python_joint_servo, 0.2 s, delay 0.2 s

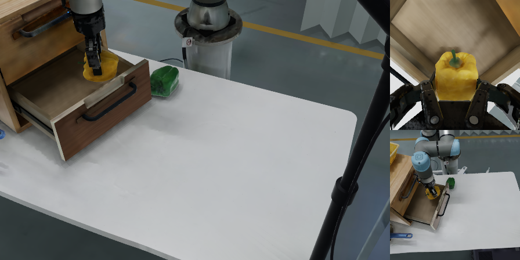R joints 123 -99 -104 -67 90 66, 515 178 169, 0 0 -100, -52 -85 0, 62. Camera 895 1075 929, -42 -54 -73, -79 61 0
arm.servo_j([2.152, -1.735, -1.814, -1.163, 1.567, 1.150])
arm.gripper.move(0.062)

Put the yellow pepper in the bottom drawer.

arm.servo_j([2.143, -1.750, -1.920, -1.043, 1.566, 1.207])
arm.gripper.move(0.023)
